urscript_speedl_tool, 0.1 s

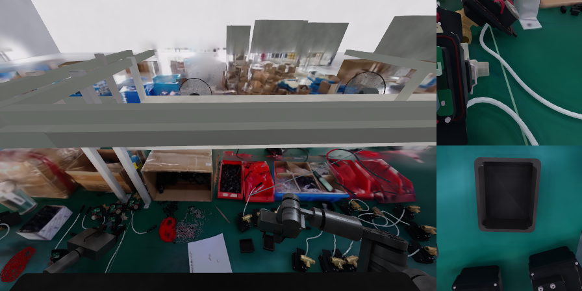R 245 735 271, 0 100 -2, -97 1 23, 67. L -496 756 320, 23 50 83, 97 -5 -24, 74. Base. Camera 837, 0 62 78, 100 0 0

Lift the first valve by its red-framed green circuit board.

speedl(in_tool([0.000, 0.000, 0.000, 0.00, 0.00, 0.00]), a=5) # right
rq_move(46) # right
speedl(in_tool([-0.005, -0.153, -0.036, 0.21, -0.06, 0.00]), a=5) # left
rq_move(25) # left
set_base([0.000, 0.000, 0.00])
